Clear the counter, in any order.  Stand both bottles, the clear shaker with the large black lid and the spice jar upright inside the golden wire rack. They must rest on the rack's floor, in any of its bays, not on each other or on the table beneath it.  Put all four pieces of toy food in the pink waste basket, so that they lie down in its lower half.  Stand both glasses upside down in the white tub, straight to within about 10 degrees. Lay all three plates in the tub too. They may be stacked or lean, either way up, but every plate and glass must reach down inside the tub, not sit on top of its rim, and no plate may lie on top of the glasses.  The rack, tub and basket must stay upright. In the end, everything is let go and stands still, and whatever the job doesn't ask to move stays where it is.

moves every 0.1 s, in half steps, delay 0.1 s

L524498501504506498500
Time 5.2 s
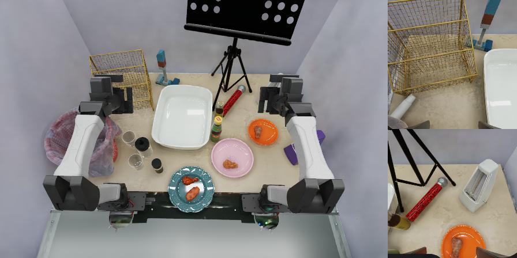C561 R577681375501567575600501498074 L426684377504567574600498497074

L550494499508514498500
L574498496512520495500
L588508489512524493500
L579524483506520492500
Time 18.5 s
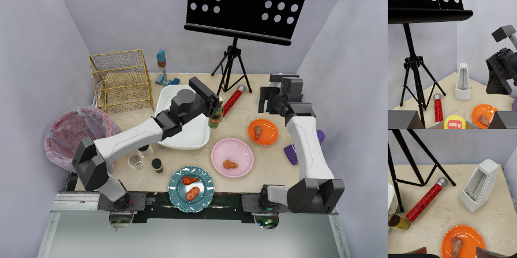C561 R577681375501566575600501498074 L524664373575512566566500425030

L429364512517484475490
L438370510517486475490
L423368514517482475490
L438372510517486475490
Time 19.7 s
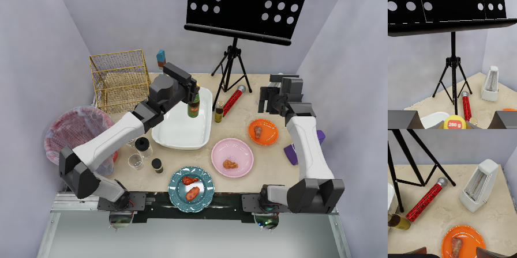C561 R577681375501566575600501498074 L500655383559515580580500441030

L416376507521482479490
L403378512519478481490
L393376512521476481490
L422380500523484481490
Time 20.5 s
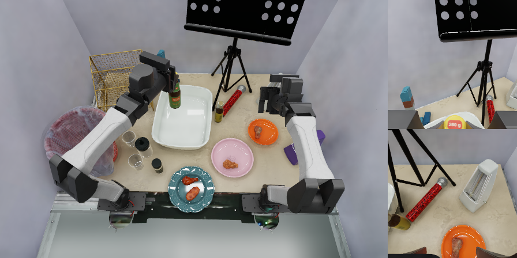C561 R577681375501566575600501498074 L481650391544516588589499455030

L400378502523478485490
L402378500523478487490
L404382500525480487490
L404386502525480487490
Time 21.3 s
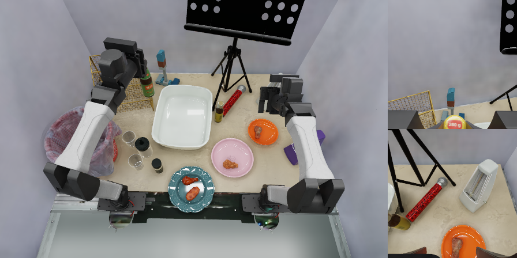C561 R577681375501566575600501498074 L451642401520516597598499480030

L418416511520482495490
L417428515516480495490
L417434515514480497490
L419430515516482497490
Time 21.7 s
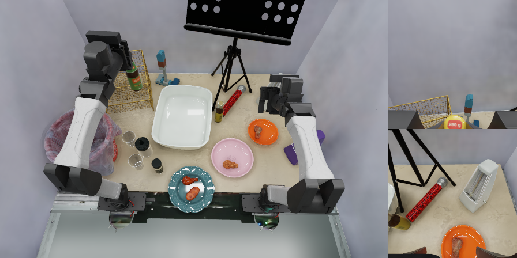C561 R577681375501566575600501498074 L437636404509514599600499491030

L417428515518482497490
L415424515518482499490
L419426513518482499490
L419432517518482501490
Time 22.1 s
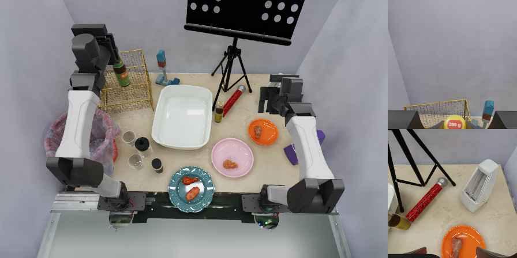C561 R577681375501566575600501498074 L422635410496515599600499504030

L421438521518482501490
L423442520516482501490
L429454528516486501490
L438460534516488503490
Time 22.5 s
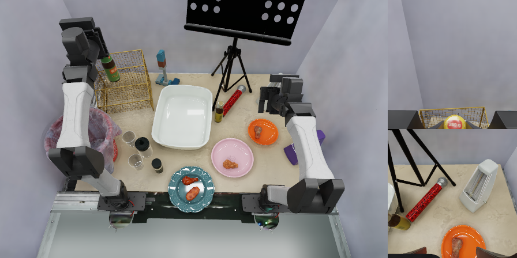C561 R577681375501566575600501498074 L409635416487516598599499513030

L455458527518490503490
L471462522518494503490
L483460515520496503490
L485458513520498503490
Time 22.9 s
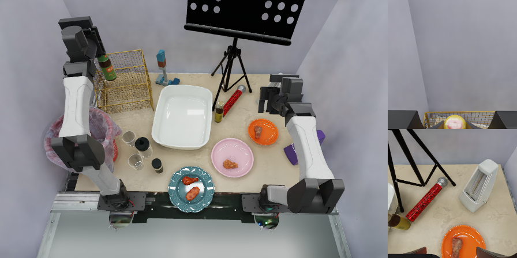C561 R577681375501566575600501498074 L403640423483517597599499517030

L486464505516498501490
L486480501512498501490
L486484499512498501490
L486486495512496501490
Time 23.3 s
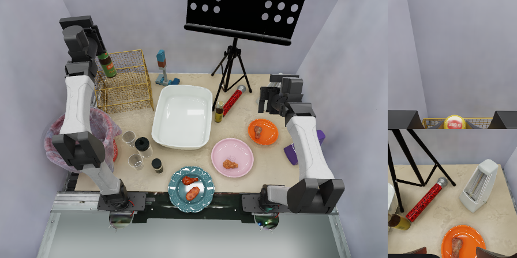C561 R577681375501566575600501498074 L403640426483513598599499517030

L486490493510496499490
L485486491510498501490
L487480491512498501490
L487476491512498501490
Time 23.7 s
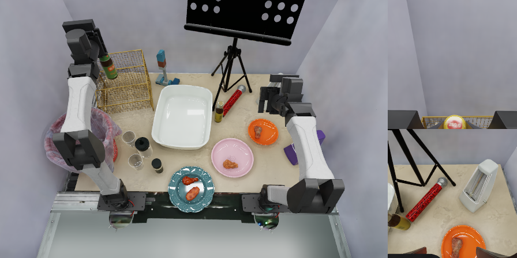C561 R577681375501566575600501498074 L403644427483514598599499517030

L487472487512498501490
L487466487512498501490
L489462487512498501490
L489458485514498501490
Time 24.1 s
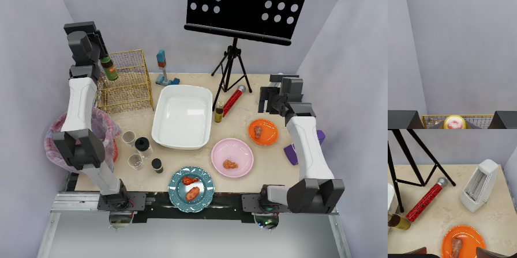C561 R577681375501566575600501498074 L403646428483514598598499517030

L489458485514498501490
L489458485514498501490
L489458485512498501490
L489456485514498501490
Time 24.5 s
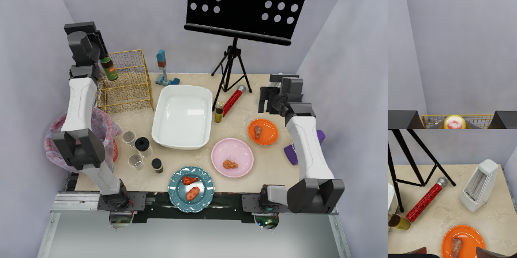C561 R577681375501566575600501498074 L403646428483514598598499517029

L489456485514498501490
L489456485514498501490
L489456485514498501490
L489456485512498501490
L489456485512498501490
L489456485514498501490
L489456485514498501490
L489456485514498501490
L489456485514498501490
L489456485514498501490
L489456485512498501490
L489456485512498501490
L491460484512498501490
L495458484512498501490
L495460484512498501490
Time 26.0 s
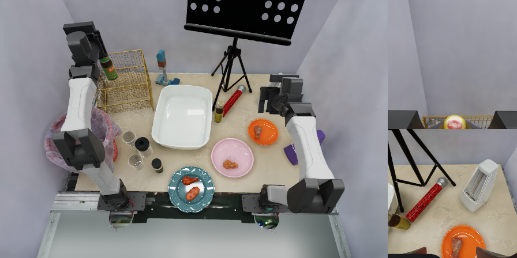C561 R577681375501566575600501498074 L402646428482513598598499518029

L495460484510498501490
L495462484510498501490
L495478488510498501490
L494496494510500501490
L496516492510500499490
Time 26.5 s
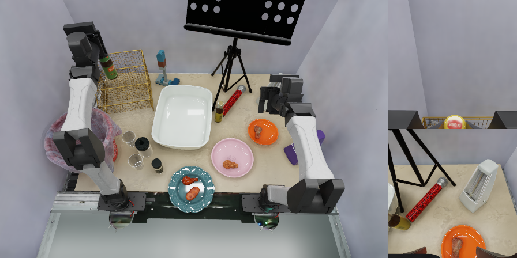C561 R577681375501566575600501498074 L402646428482512598598499518029

L495528486508498500490
L495528482508498500490
L495518478510498499490
L497508478512498501490
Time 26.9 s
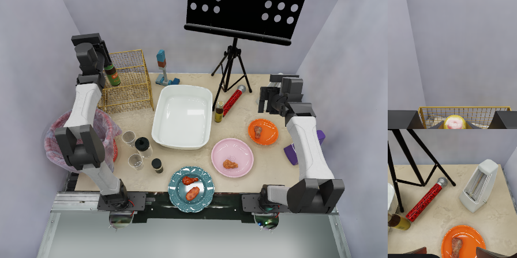C561 R577681375501566575600501498074 L401658430482514597598499518029

L497506478514498501490
L497512478514498501490
L497520478514498501490
L497500478512500501490
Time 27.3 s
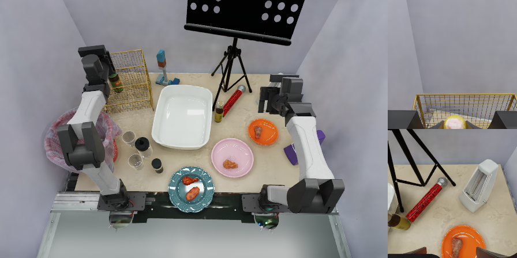C561 R577681375501566575600501498074 L402672430482513598598499518029

L497504482510500499490
L495504486510498501490
L495510488510498499490
L493510490
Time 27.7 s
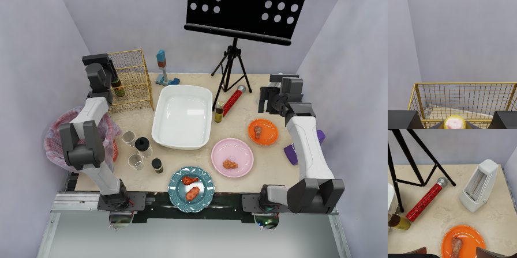C561 R577681375501566575600501498074 L402678428482513598598499518029

L494512492504498500490
L494510494
L494512496
L494516496
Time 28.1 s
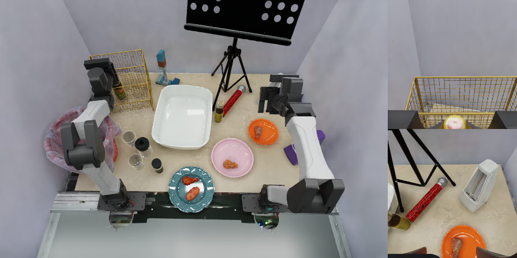C561 R577681375501566575600501498074 L402682427482512598598499518029

L494512498
L494512496
L494518496
L494524496
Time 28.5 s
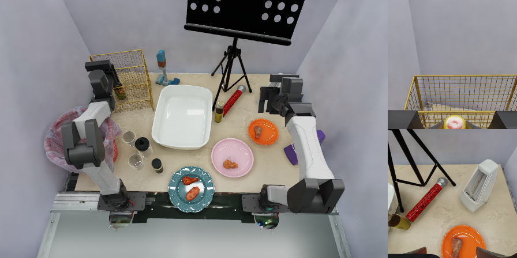C561 R577681375501566575600501498074 L402684427482510598598499518029

L494528496
L494528494
L494528494494500498490
L494528494494500498490
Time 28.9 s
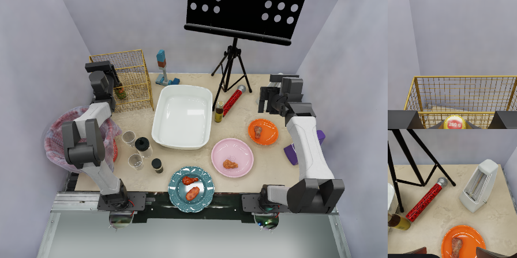C561 R577681375501566575600501498074 L402684428482508598598499518029

L494526494494498498490
L494526494494498498490
L494526494494498498490
L494526494494498498490
L494526494494498498490
L494526494494498498490
L496526494494500498490
L496526494494500498490
L496524494494500498490
L496524494494498498490
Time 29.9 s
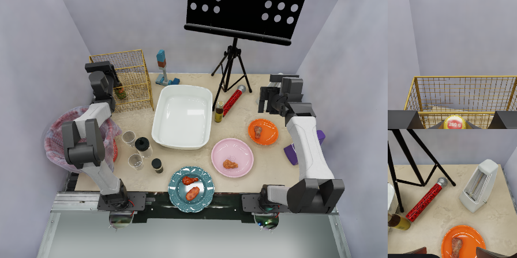C561 R577681375501566575600501498074 L402684428483508598598499517029

L496524494494498498490
L496524496494498498490
L498524496494500498490
L498524494494500498490
L498524496494500498490
L496524494494498498490
L496524494494498498490
L496524494494498498490
L498524496494500498490
L498524496492500498490
L498524496494500498490
L496524496494498498490
L498514496496498498523
L498502496498500500523
L496498496498500500521
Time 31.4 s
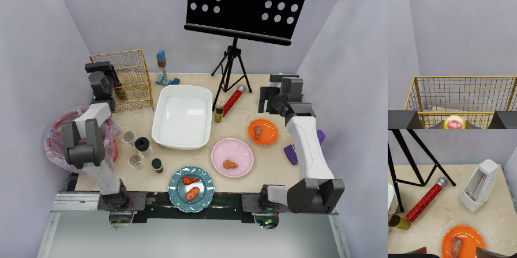C561 R577681375501566575600501498074 L402684427483508598598499517040

L498488498
L507480476
L513470453
L522458429
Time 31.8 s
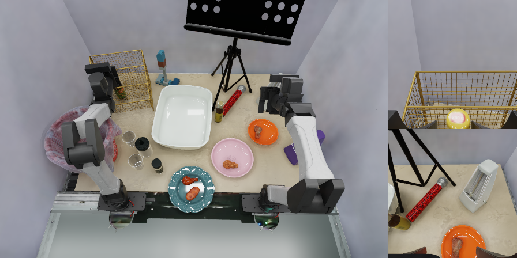C561 R577681375501566575600501498074 L401687425482511598598499518051

L529438420510502501500
L527434440512504501500
L543448451506508502500
L563466454498514502500
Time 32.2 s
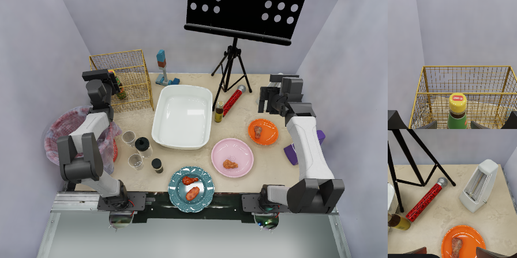C561 R577681375501566575600501498074 L403683414482511598598499518051

L579474453496518502500
L590466461498520504500
L592464465498522506500
L592470469498522506500
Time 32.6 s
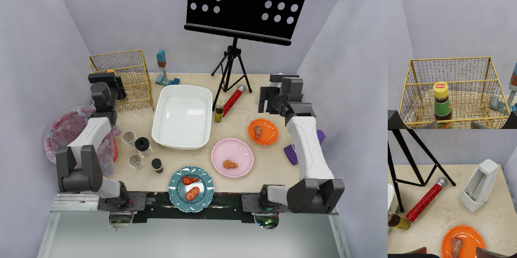C561 R577681375501566575600501498074 L414684407491517598600500510051

L590474469496522506500
L590478469496522506500
L588474471498522506500
L589470473498522504500
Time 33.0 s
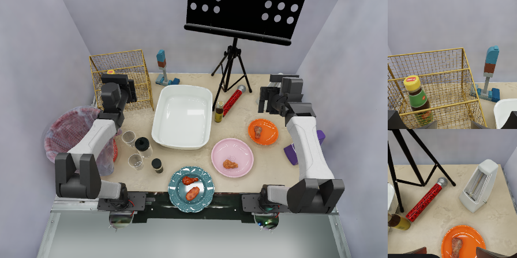C561 R577681375501566575600501498074 L427685403501524597600502498051

L589468473498522504500
L589462477500522504500
L591450481504522504500
L591440483506522502500
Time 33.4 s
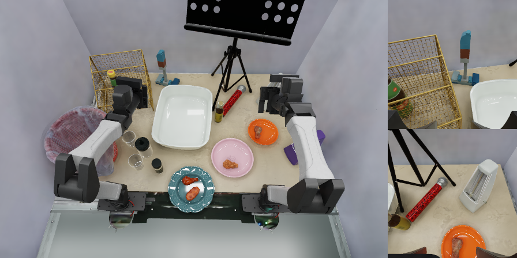C561 R577681375501566575600501498074 L441690398513534593599503485051

L589440483506522502500
L589446483506522500500
L591454483504522500500
L591460483502522500500
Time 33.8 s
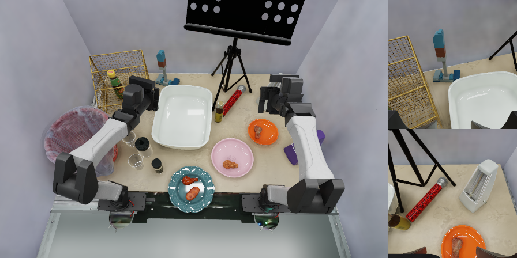C561 R577681375501566575600501498074 L454689394523538590596504473051

L593466485500522500500
L595472485498522500500
L595474483498522500500
L595474483498522500500
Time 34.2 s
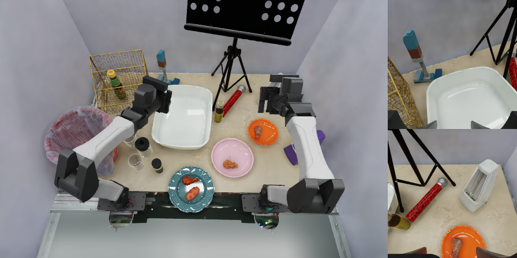C561 R577681375501566575600501498074 L470689390535543583591504459051

L597472480498522498500
L595472481498522498500
L597474480496522496500
L601478480496522496500
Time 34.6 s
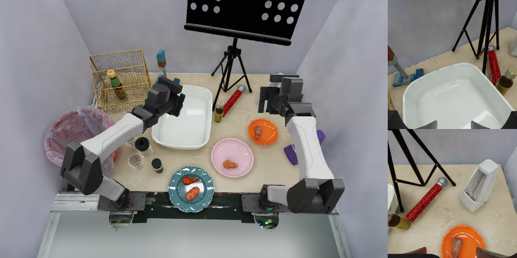C561 R577681375501566575600501498074 L481691386542548577586505450051

L601478478496522494500
L603482478496522494500
L603484478496524494500
L603486478496524494500
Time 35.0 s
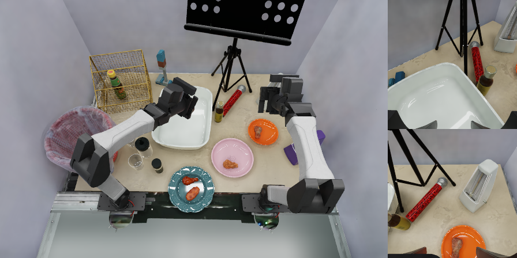C561 R577681375501566575600501498074 L494693383548553570581503441051

L597490482496522494500
L590492489498518494500
L578490494498516494500
L568488492500514494500
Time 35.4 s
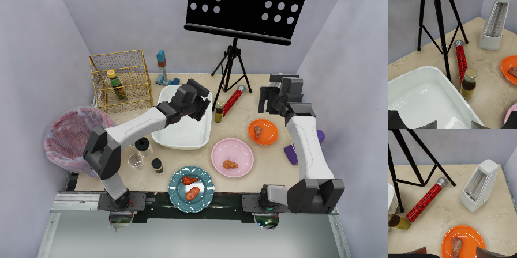C561 R577681375501566575600501498074 L508697382555556562574502433051

L552480493500510492500
L546480495502508492500
L544478501504506492500
L544482501504506492500
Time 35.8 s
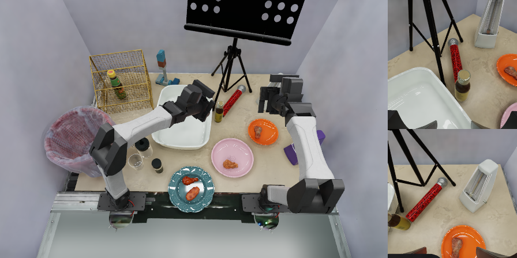C561 R577681375501566575600501498074 L512699382556558559572501431051

L542482502504506492500
L542480502504506492500
L542476504504506492500
L542476504504506492500
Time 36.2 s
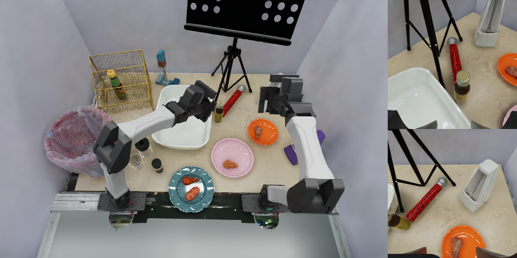C561 R577681375501566575600501498074 L514702383556558559572501431051

L540474500504506492500
L536472496504506492500
L534470494503506490500
L534468494505506490500
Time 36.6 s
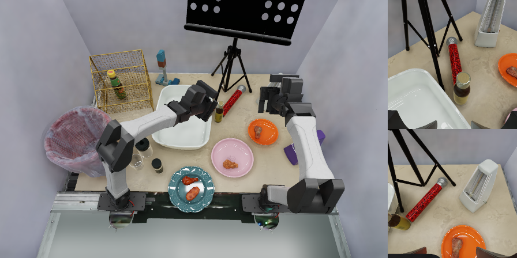C561 R577681375501566575600501498074 L515703384556559559572501431051

L532468494504506492500
L530472492504506492500
L530472492504506492500
L528472492504506492500
L528472492504506494500
L528474492502506494500
L528472492502506494500
L528472492504506494500
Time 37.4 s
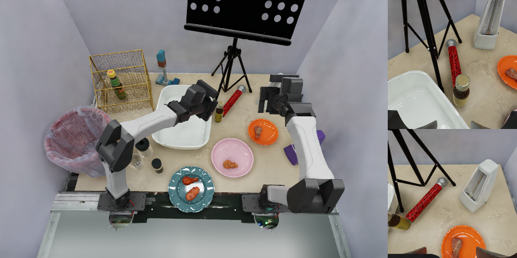C561 R577681375501566575600501498074 L516702385557557559572500430051

L528472492504504494500
L528474492504504494500
L528474492504504494500
L528474494504504494500
L528474494504504494500
L528474494504504492500
L528474494504504494500
L526474495504504494500
L526474495504504494500
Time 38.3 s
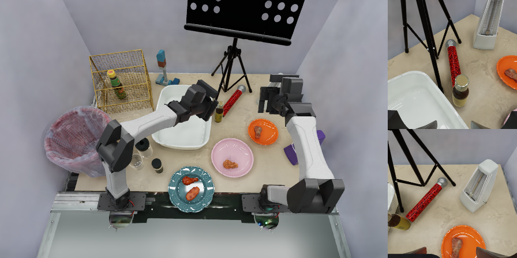C561 R577681375501566575600501498074 L516702384557557559572500430051

L526474495504504494500
L526474495502504494500
L526474495502504494500
L526474495504504494500
L526474495504504494500
L540480506502506494500
L555486517502506494500
L564492524502506494500
L561496523502506494500
L549486509502506494500
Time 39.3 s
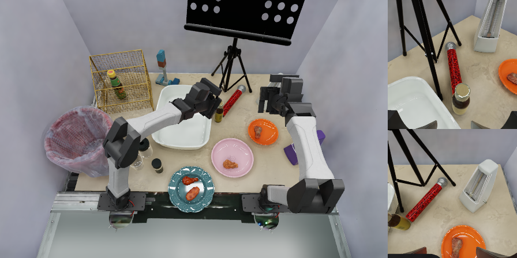C561 R577681375501566575600501498074 L521704389557557559571500430051

L548482507502506494500
L549478509504506492500
L551478513504506492500
L542482504502506494500
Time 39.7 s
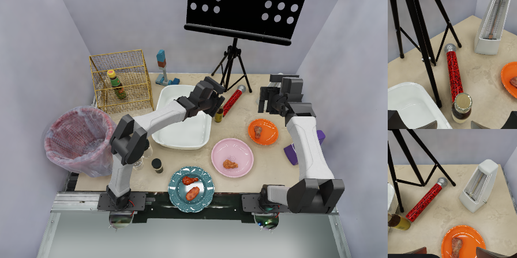C561 R577681375501566575600501498074 L524705392557557559571500430051

L542480502502506494500
L540478502502504494500
L542478504504504494500
L540482502502504494500
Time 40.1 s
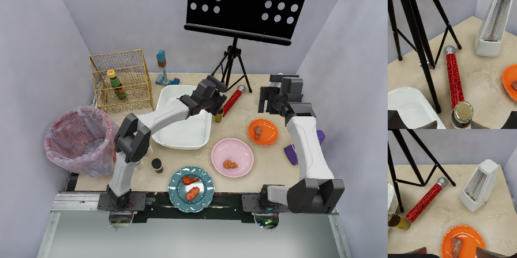C561 R577681375501566575600501498074 L526706394558557558571500430051

L540484500502504494500
L538484500502504494500
L534482496502504494500
L530480494502504494500
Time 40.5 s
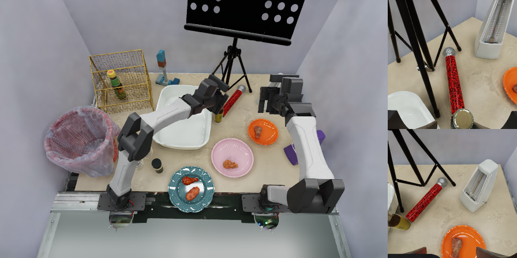C561 R577681375501566575600501498074 L529707396558557558571500430051

L528478492502504494500
L528478492502504494500
L528478492502504494500
L528478492502504494500
L524480491502504496500
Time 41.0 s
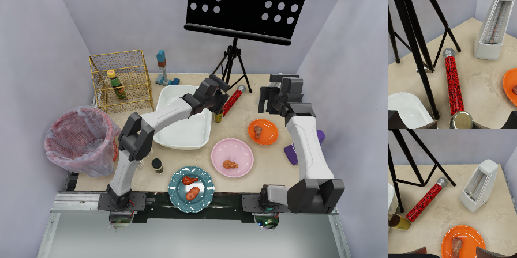C561 R577681375501566575600501498074 L530706396558556559571499430051

L516488493
L508496496
hold
hold
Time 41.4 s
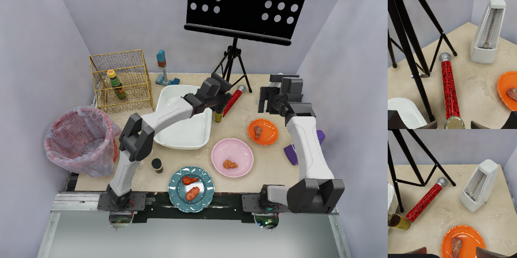C561 R577681375501566575600501498074 L532704395560555558570499429051

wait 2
L502500500500502500460
L502500500500502500460
L500500500500500500464
L500500500500500500477
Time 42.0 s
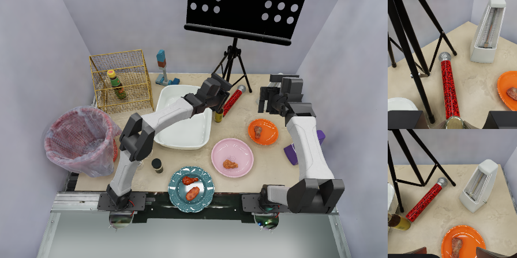C561 R577681375501566575600501498074 L532704395560555558570499429023

L500498500500500500477
L500500500500500500477
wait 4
L502476500504500498490
L504452500506500494490
L504422498510500491490
L506394498511500487490
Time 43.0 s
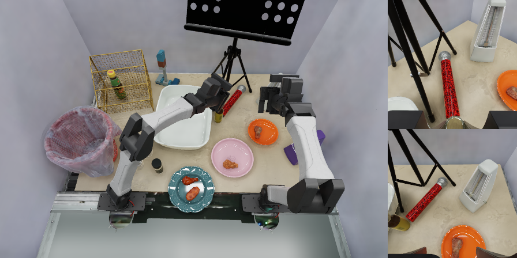C561 R577681375501566575600501498074 L532704395560556557570499429023

L506358492513500487490
L503326484515500485490
L503346488515500483490
L495340486517498483490
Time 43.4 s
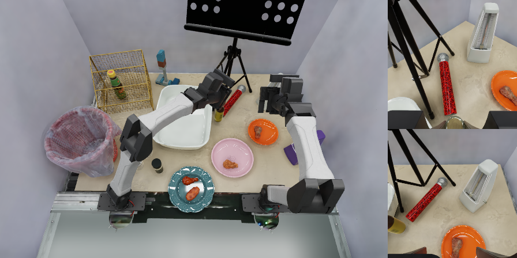C561 R577681375501566575600501498074 L533695393560558556569498428023

L483336481513496485490
L483352487515496485490
L464342494519490481490
L433350492515484483490
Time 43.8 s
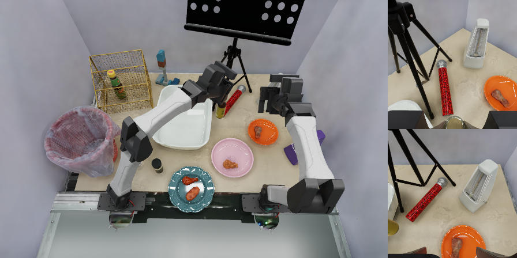C561 R577681375501566575600501498074 L533685390560558555569498428023

L436368494515486485490
L430362502517484483490
L412370509517480485490
L399382514513476487490
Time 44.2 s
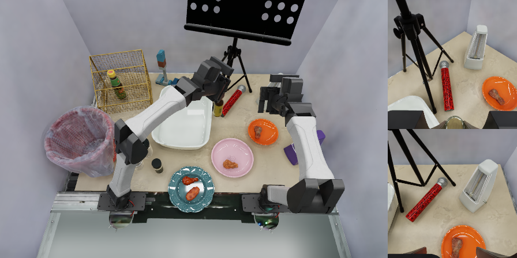C561 R577681375501566575600501498074 L528676387559557557571497429023

L389390516513474489490
L384402511512474491490
L390416506512476493490
L388428502510476493490
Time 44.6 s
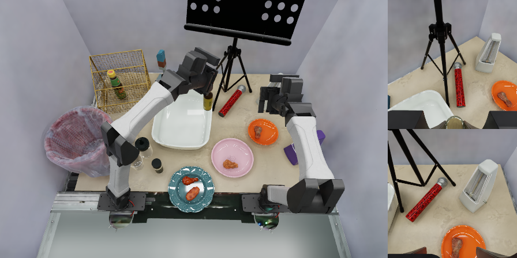C561 R577681375501566575600501498074 L514666390554556563578496437023

L386438503508476496490
L388442500508476496490
L386440503508474496490
L386440499508474496490
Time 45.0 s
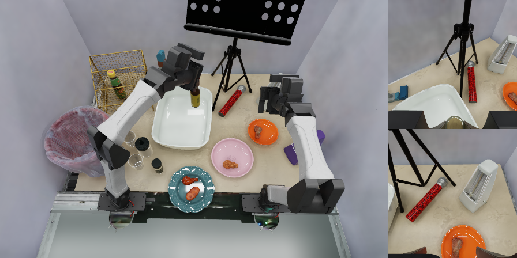C561 R577681375501566575600501498074 L502663391548556567583496444023

L390442498508476496490
L388444496510476497490
L387448494510476497490
L391450492510476497490
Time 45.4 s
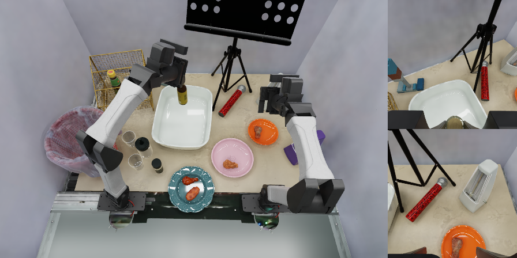C561 R577681375501566575600501498074 L486659393539557572589496455023

L389452492510476497490
L387452492508476500490
L391456490508478500490
L393454490510478499490
